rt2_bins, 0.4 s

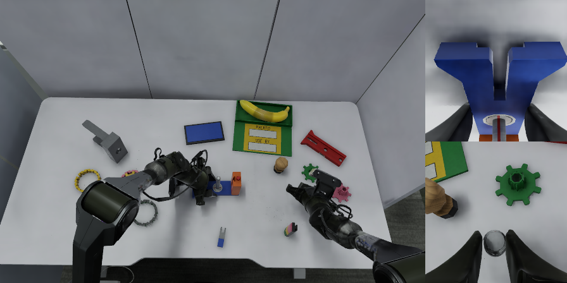R 327 -264 68, 65 -6 -76, -32 -93 -19, 20. L 337 20 19, 3 -52 -86, 100 4 1, 46. Camera 17 27 952, 46 0 -89, 3 -100 2

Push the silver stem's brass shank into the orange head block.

0 143 168 125 212 175 96 255 129 128 128 128 129 128 255
